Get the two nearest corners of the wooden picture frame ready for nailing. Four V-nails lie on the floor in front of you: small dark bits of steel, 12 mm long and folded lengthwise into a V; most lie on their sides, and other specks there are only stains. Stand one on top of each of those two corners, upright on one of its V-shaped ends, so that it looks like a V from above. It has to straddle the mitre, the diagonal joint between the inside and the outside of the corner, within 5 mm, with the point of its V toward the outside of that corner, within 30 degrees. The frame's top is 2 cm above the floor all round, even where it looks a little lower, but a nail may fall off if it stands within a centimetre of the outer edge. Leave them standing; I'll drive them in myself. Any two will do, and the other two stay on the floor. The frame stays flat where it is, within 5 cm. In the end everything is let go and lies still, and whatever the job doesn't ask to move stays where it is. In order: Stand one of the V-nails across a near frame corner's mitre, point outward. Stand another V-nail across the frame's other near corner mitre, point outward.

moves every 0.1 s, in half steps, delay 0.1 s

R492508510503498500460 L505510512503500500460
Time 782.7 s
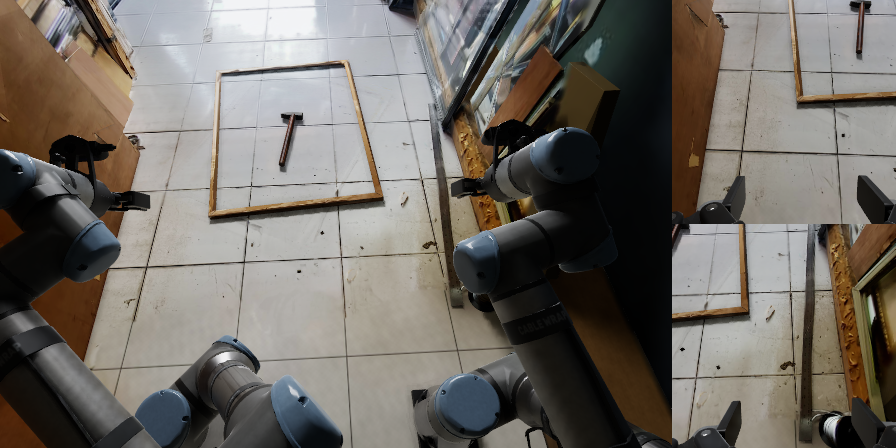C557 R575671378498588548600501503087 L390669368496588548600501508087

R485518519503496500460 L512518522503502500460
R468544530508490500460 L524544535508502500460
R452568539511486501490 L536568546511504501490
R431604544514480501460 L553608555514504501460
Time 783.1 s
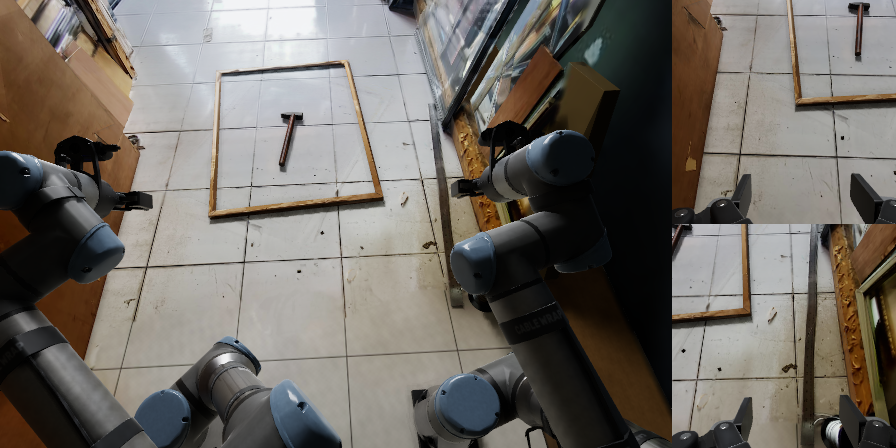C557 R573673380497587549600501505064 L391671370496587549600501508072

R416632547520476501469 L567636561520506501460
R404656547521474502478 L578658562523506501474
R399670544524472503478 L584674562523508501478
R398678539525470504491 L588682558525508501481
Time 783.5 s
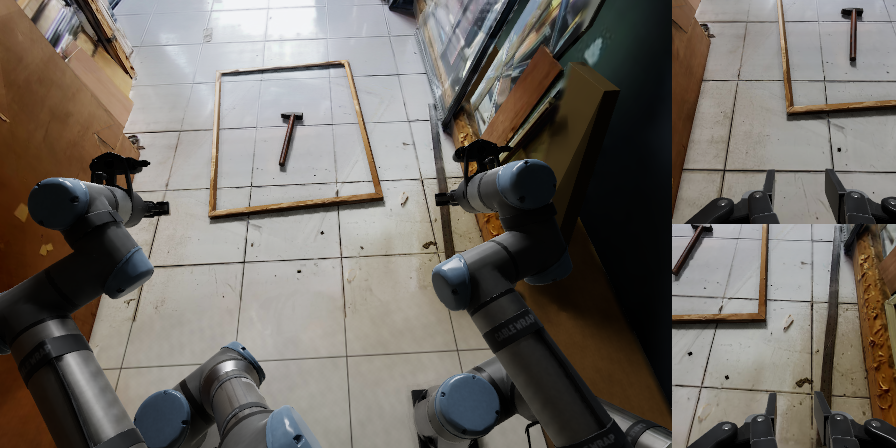C557 R564688385492583555599501514030 L398686377496583555600501506038

R396682535525470504500 L588686555524508500493
R397684532524470505500 L588690552524508500500
R398686528524470505500 L587690548524508500500
R400686524524470508500 L589692544524508500500
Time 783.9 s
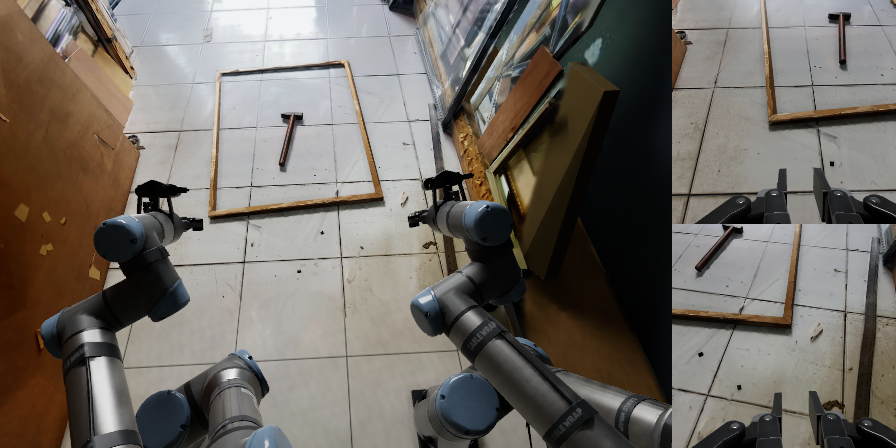C557 R550712391482576562596500527025 L409711386498576565600500502025

R401688520524470508500 L587692539526508498500
R403688515524470508500 L586694535526508498500
R406688513524470508500 L583694532526508498500
R415680507522470510500 L577686525524506500500
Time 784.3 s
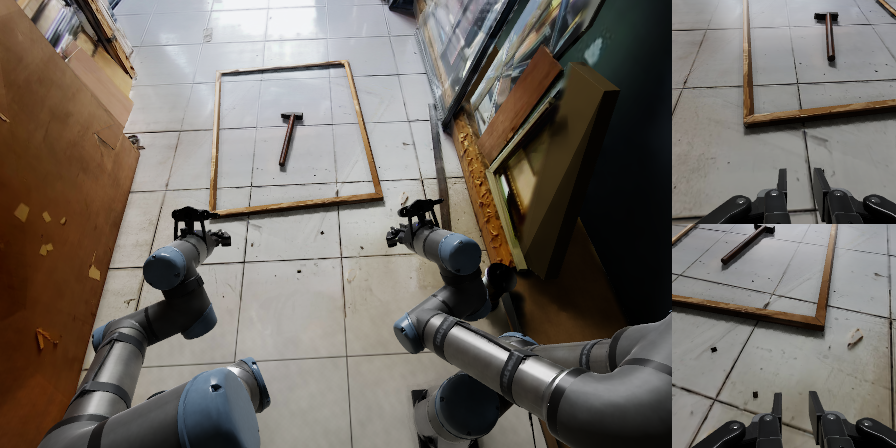C557 R539732394473570566593500538025 L417731391501570571600500499025

R419676503521470511500 L573684520524506500500
R434658498519474509500 L562666514521506500500
R445640493517478509500 L552650507518506499500
R461610490512482508500 L540622499516504499500
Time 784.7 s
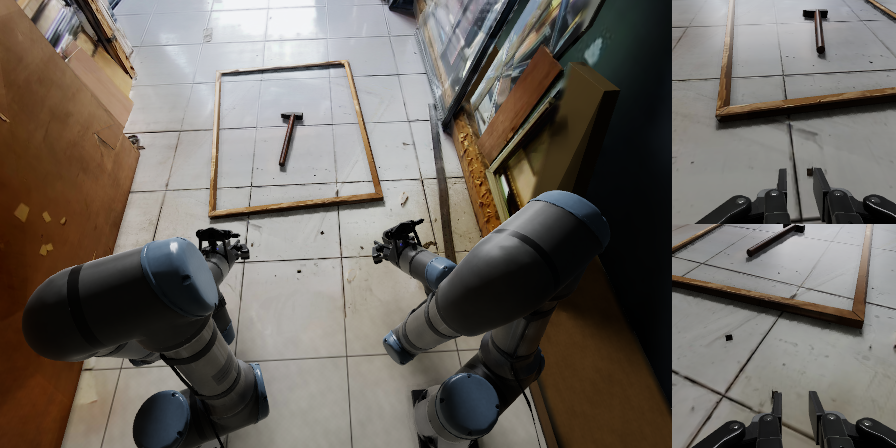C557 R529752396463563568588500548025 L425750395503564577600500497025

R475580488510488505500 L526592493511504501500
R486550491506492503500 L515558492507502499500
R492528494504496502500 L507532493
R496514498 L504516496
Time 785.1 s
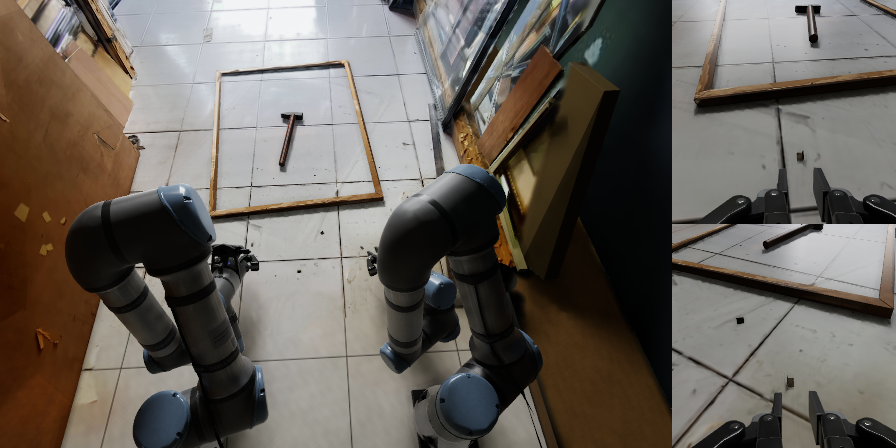C557 R526763394457559568585500553025 L429763394504559580600500495025

R497506500 L501508499
L501504499
hold
hold
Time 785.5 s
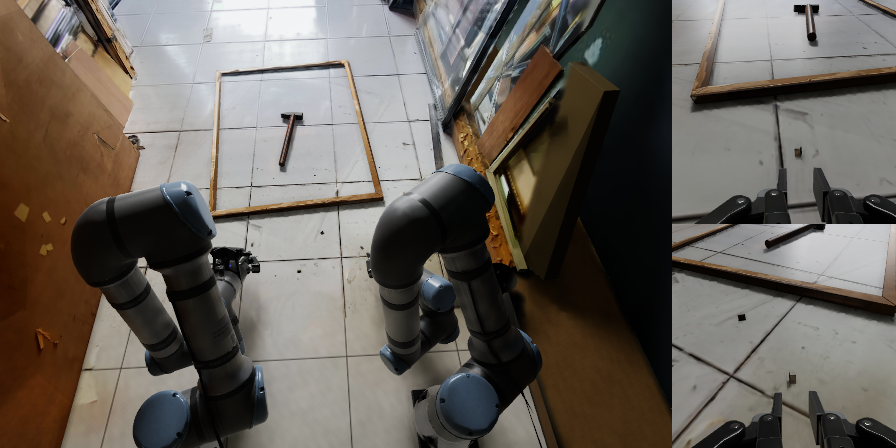C557 R526764394457559569585500553025 L429764394504559581600500495025

hold
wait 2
R495504507 L502504511
R491508514 L503508521
R480518529 L507518543
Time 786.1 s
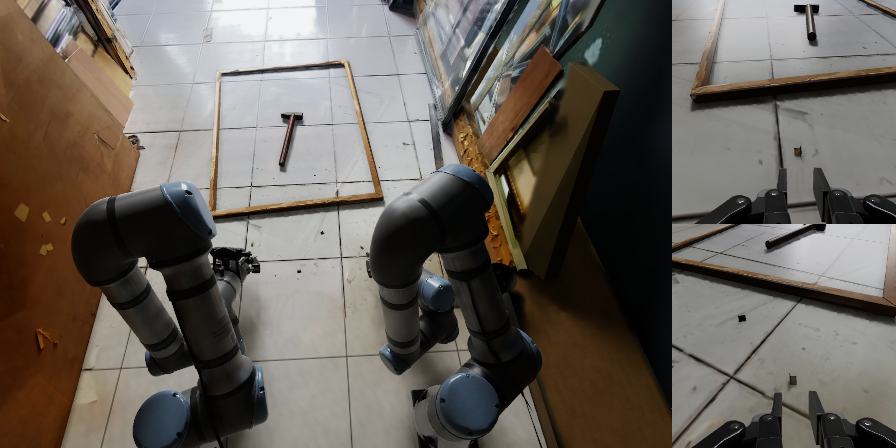C557 R525764395457558569585500553025 L429764394504559581600500495025

R471526543 L510528561
R468532545 L510534567
R470536547 L511538568
R474534540 L509536557
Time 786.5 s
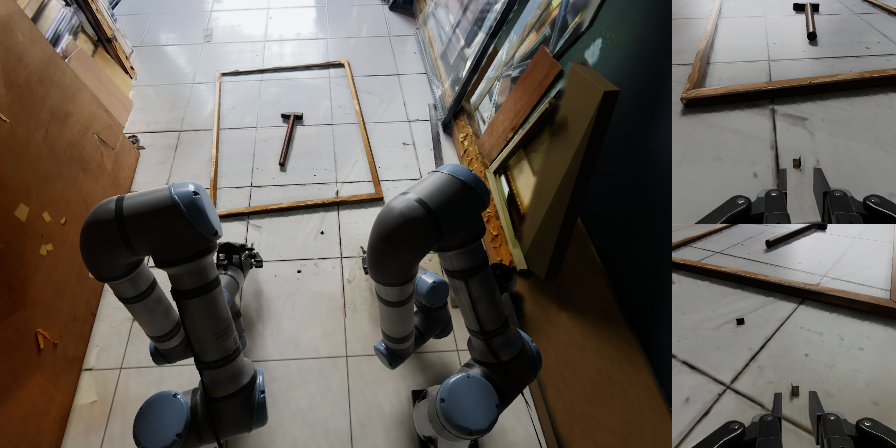C557 R522767399457558569585500553025 L430767400504559581600500495025

R480532532 L508534547
R486526523 L504530534
R491522517 L503524524
R494518511 L502518517
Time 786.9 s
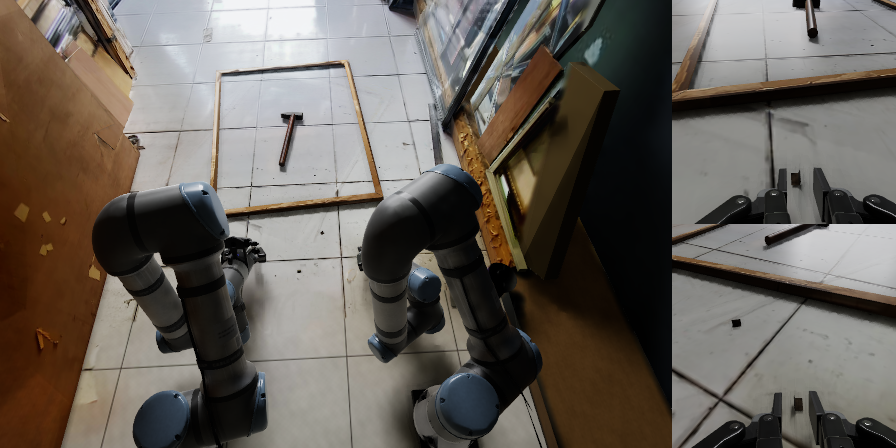C557 R519770403457558569585500553025 L431771406504559581600500495025

R497514508 L501514513
R498510504 L500510508
R500506503 L500506506
L500504503
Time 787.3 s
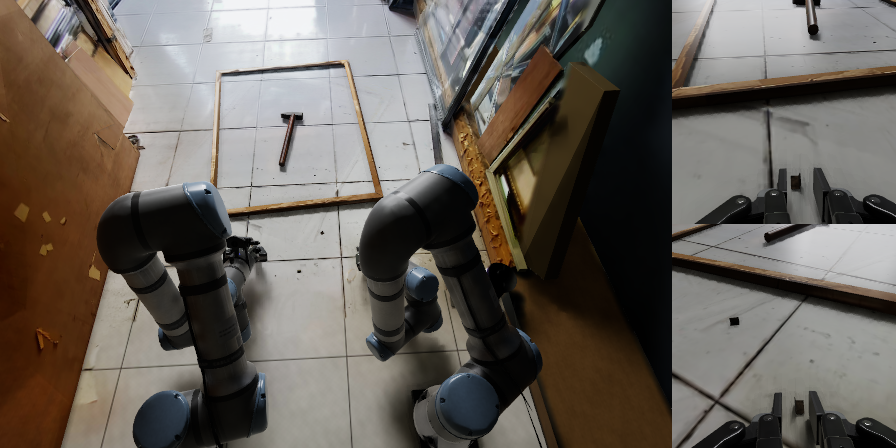C557 R518772404457559569585500553025 L431773408504559581600500495025

hold
hold
hold
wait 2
R500500500500502500475 L499500501500498500475
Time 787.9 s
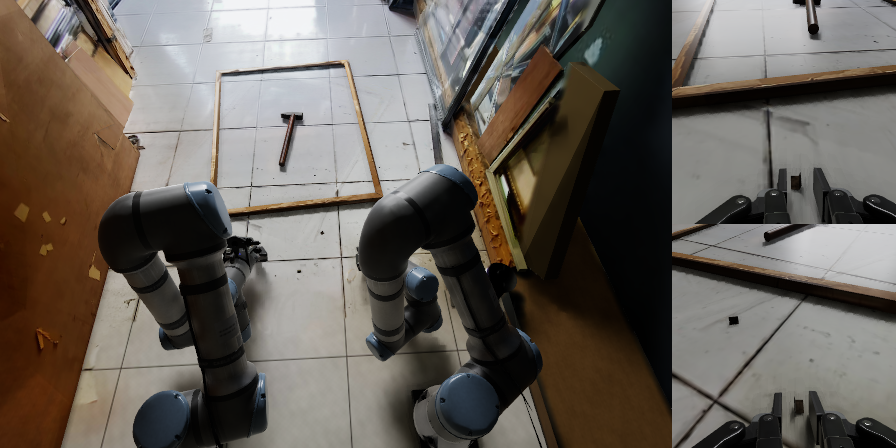C557 R519773404457559569585500553025 L431773408504559581600500495025

R500500500500502500475 L500500500500498500475
R500500500500502500475 L500500500500498500475
hold
R499500499500500500490 L500500500500500500483
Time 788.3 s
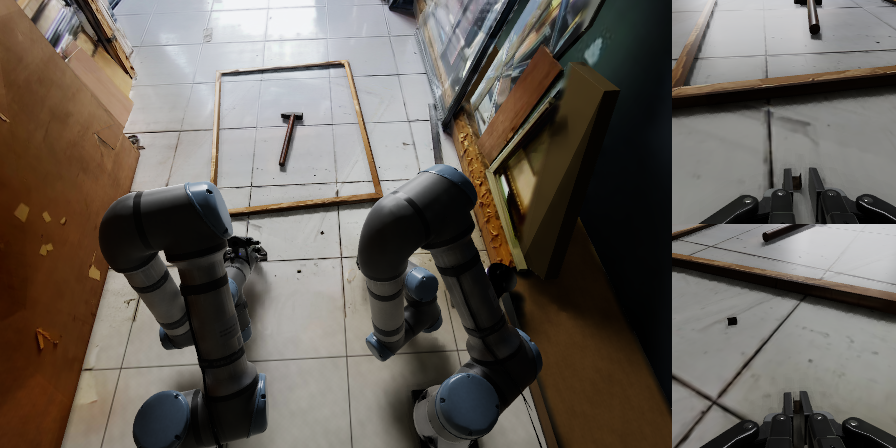C557 R519772404457558569585500553006 L431773408504559581600500496011

L500500500500500500495
L500500500500500500495
L500500500500500500495
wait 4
R501496499494496497497 L500494500494506500495
R501488499489490494497 L500488500490510501495
R501474504481482488497 L497474503479522503495
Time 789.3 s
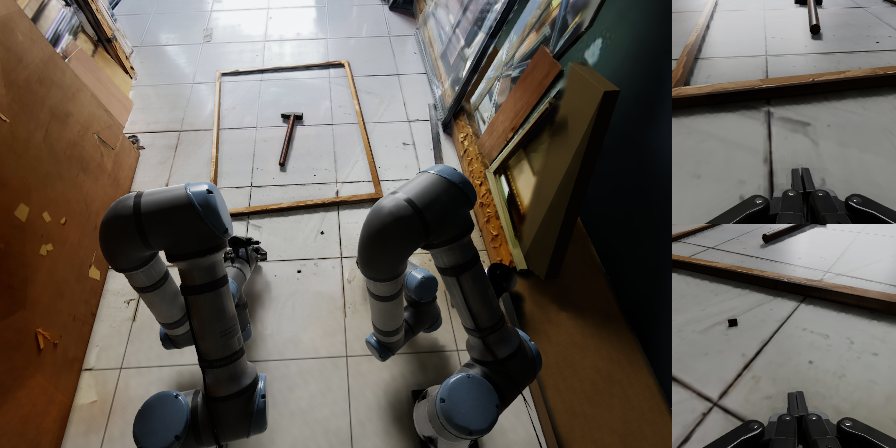C557 R518772404457559569585500553003 L431773408504559580600500495005

R505462512474474483497 L494462505469530504495
R507446529466464474497 L484450512456542508495
R514438542458456466497 L476440519447552510495
R517434555454448458497 L466436525441560516495
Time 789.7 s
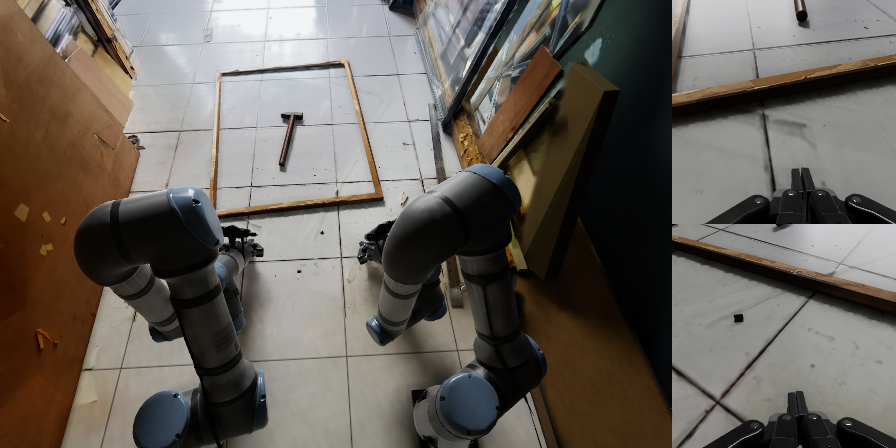C557 R519769406456571556578499562003 L430770409512571569598501482004

R524434565453444454497 L459434529437566520496
R526436573451440447497 L452436536434570525496
R530436581453438443497 L444436540432574532496
R533440589455436438497 L437438544430578539496
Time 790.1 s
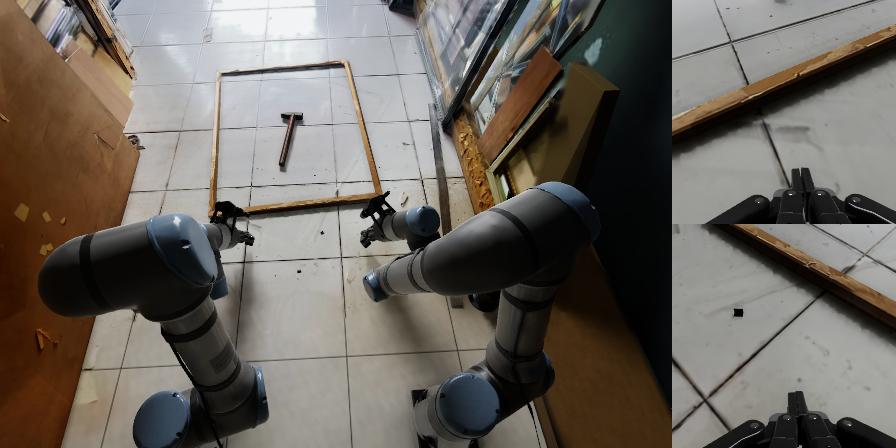C557 R520764413460584536566499575003 L427765413520584551593501463004

R535442592456434434497 L433440548431580544496
R537448597461434430497 L431444549434580549496
R538454595465436429497 L430450551438580551496
R538464595471438429497 L430462551444576554496
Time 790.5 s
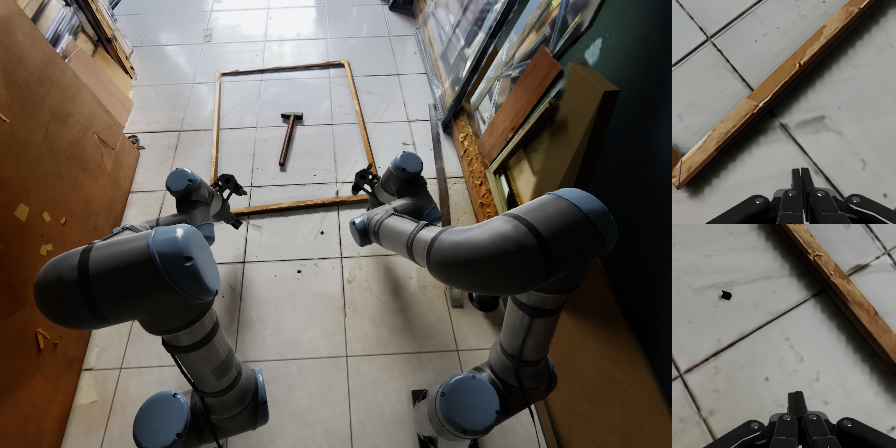C557 R524758425481598510542498591003 L418759420513598517574502433004

R534470594475438431497 L428470552451574556496
R534478596481440428497 L428478555456572559496
R532482598485440430497 L428484558462570562496
R531490599491440427497 L429492559467570565496
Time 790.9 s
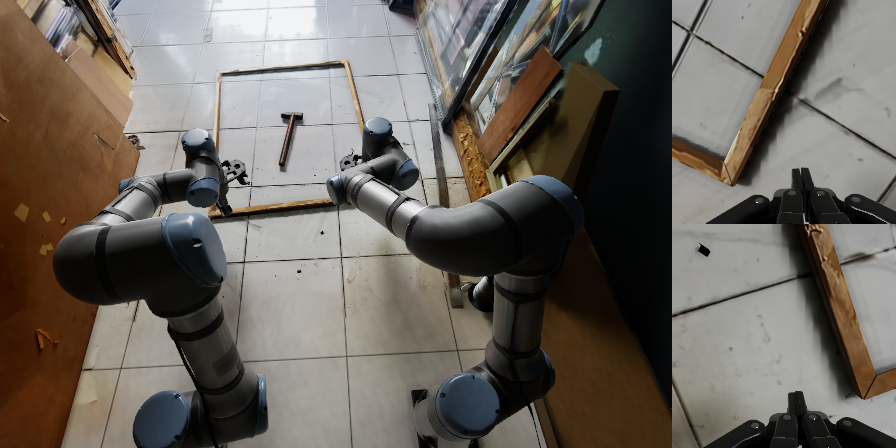C557 R528755437510599499517499599003 L409756426491599496550501413004

R529496600495440429497 L428498560471568567496
R527506595499444431497 L434508558479566566496
R526514590503446435497 L438516554483562564496
R519522572504454445497 L451522544488554555496
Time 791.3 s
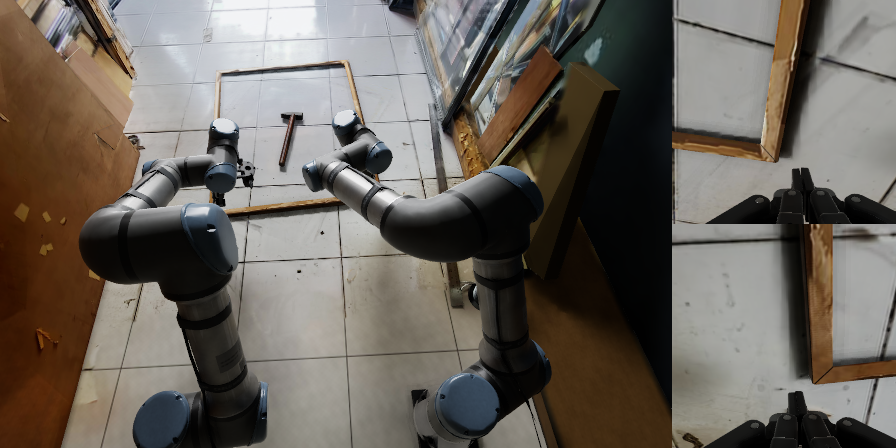C557 R532755447535593502495499600002 L401756432466594491526501404004

R516526556506462454497 L464526535492546548496
R510524537506472465497 L478524523494534535496
R506522524504478475497 L487522512497524527496
R504516513502486485497 L494516505498516515496
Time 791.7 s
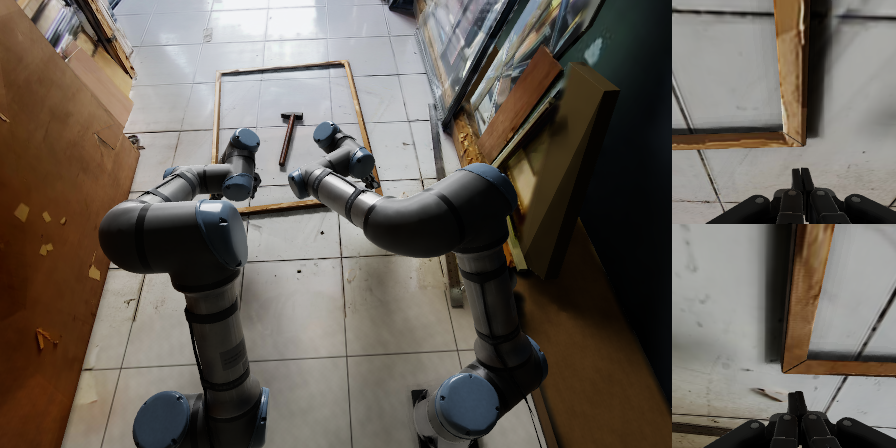C557 R534758454553584512478500598002 L396759437446584497507500400004

R503512506500492492497 L497510503498510510496
R503506503500496494497 L500506500500504506496
R501504501 L499504499
hold
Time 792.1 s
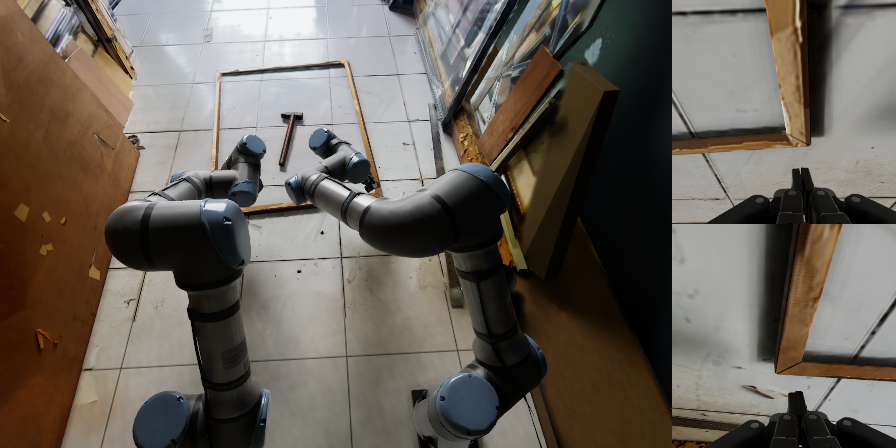C557 R534759455556581515474500597002 L396760437442581499502500400004

hold
hold
hold
hold
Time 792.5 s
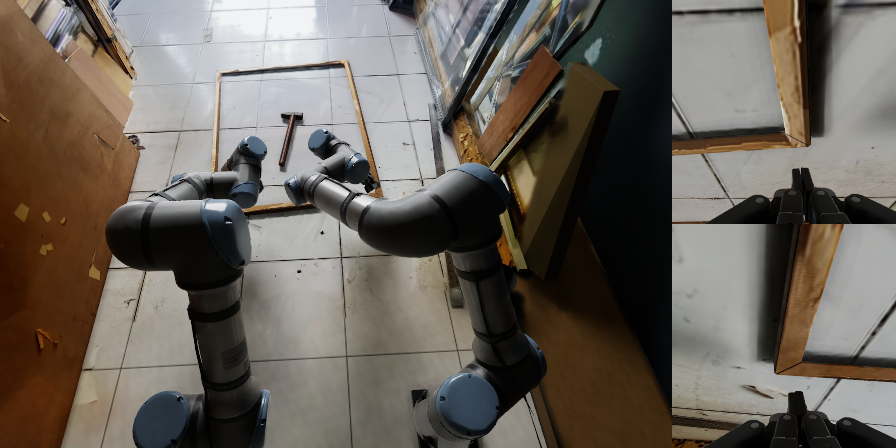C557 R534760455557581515474500596002 L396761437441581499501500400004

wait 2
R500512500 L501512504
R497526500 L504526507
R497536500 L504536510499502499496
R497544500 L504542510
R497540500 L504538510
R497534500 L503532506
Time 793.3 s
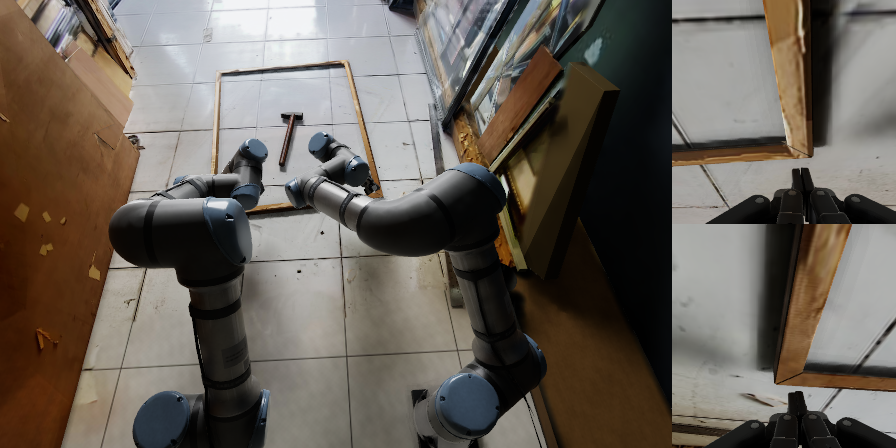C557 R534763455557581515474500597002 L396764437441581499501500400004

R499526499 L503524506
R499520499 L501518504
R500514500 L501512501
R500510500 L501508501
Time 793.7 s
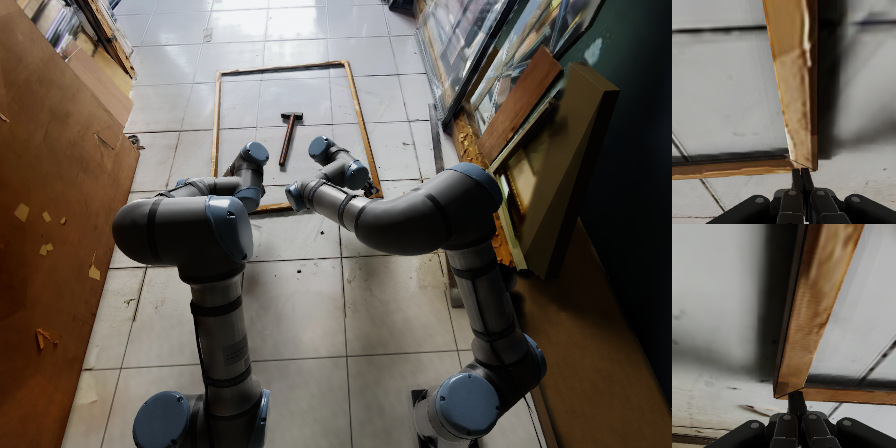C557 R534767455557581515474500597002 L396768438441581499501499400004

R500506500 L501506501
R500504500 L501504501
hold
hold
